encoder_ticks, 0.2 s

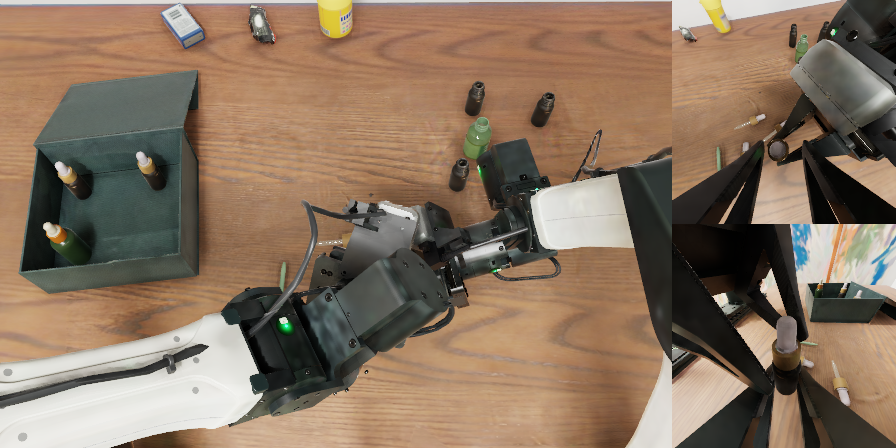R joints 16 112 47 -15 -75 -79, 245 -11 84, -22 94 -25, 98 22 -2, 22. L joints -61 81 42 -13 -29 -33, 239 -12 126, 69 -24 -69, -32 -95 1, 39. Camera 6 -4 711, 44 7 -90, 5 -100 -5
2227,3320,2587,1874,1195,1152,22,1357,2971,2525,1903,1717,1677,39

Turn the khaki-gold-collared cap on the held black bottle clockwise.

2227,3320,2588,1874,1195,1152,10,1356,2970,2526,1909,1691,1680,38
